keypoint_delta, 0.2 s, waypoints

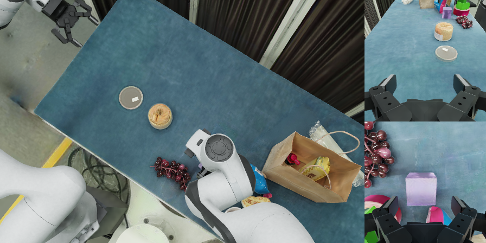R 99 1298 152, 3 100 1, 64 -3 77, 80. L -309 1244 570, 71 54 -46, -54 -1 -84, 85. Camera 1377, 0 98 22, 100 0 0

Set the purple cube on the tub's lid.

R495530503488496493494503500 L500500500497500496502500504
